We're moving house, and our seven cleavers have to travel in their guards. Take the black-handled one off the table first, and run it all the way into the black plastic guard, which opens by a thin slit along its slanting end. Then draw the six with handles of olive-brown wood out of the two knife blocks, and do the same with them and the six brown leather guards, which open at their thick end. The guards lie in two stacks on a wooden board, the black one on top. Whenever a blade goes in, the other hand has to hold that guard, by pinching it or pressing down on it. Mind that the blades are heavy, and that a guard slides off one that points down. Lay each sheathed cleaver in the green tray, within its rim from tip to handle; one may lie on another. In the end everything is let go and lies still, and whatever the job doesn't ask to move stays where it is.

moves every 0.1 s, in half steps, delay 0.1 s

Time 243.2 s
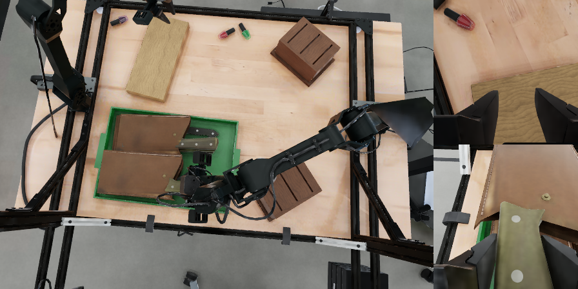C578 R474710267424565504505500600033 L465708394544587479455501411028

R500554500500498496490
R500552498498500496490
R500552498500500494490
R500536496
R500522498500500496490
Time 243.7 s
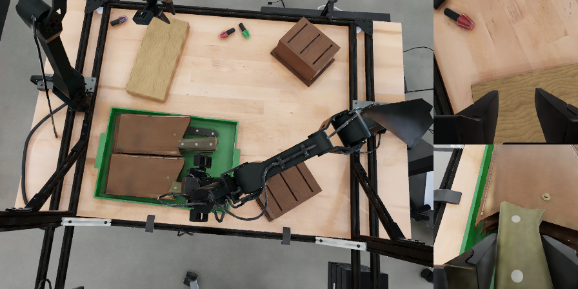C578 R474723267426568503505500600033 L465708394544587479455501411028

R500510498
hold
R500500500500500500514
R500500500500500500511
R500500500500500500510
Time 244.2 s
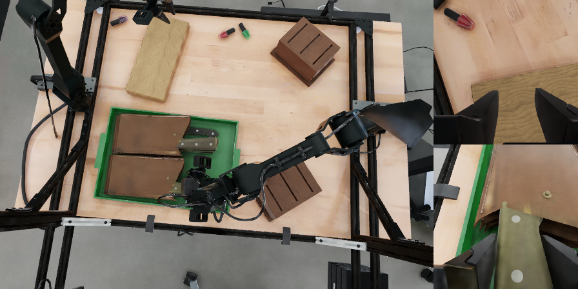C578 R474724267427568503505500600038 L465708394544587479455501411028

R502504500
R502508500
R504508500
R506484500
R506464500500498496500
R516440499
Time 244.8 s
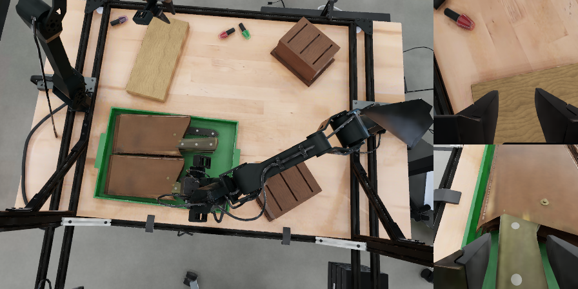C578 R474721267427568504505500600043 L465708394544587479455501411028

R524428499
R536416498500500498508
R544408495500500500508
R548408497500500498511
R548408499500500498507
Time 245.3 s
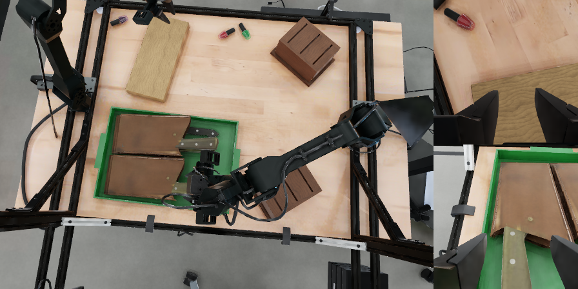C578 R481700266427568503504501600051 L465708394544587479455501411028

R550406499500500498511
R548408499500500498508
R532442498500498498505
R514480499
R504504500
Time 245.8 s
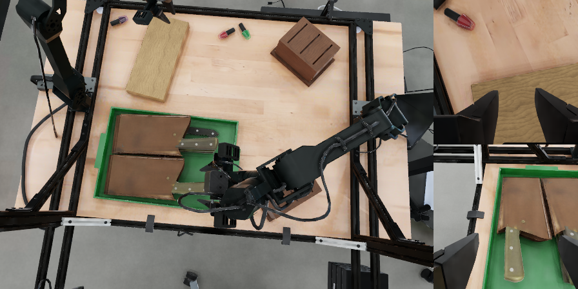C578 R490678266426568502505501600063 L465708394544587479455501411028

R502506498
R502506498
R502504498
R500508498
R500506498
R502506498
R502506498
R502504500
hold
